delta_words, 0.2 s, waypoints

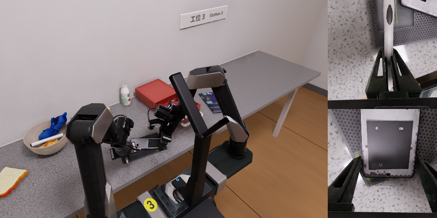R -23 782 767, -44 90 -1, -2 0 100, 76. L -170 749 651, -1 91 42, 95 -12 29, 10. Camera 800, 0 60 80, 100 0 0

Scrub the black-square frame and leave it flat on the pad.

R left 1 up 4 away 1 tipaway 0 open 14 L right 1 down 16 near 1 tipnear 3 cw 1 tipleft 1 close 10
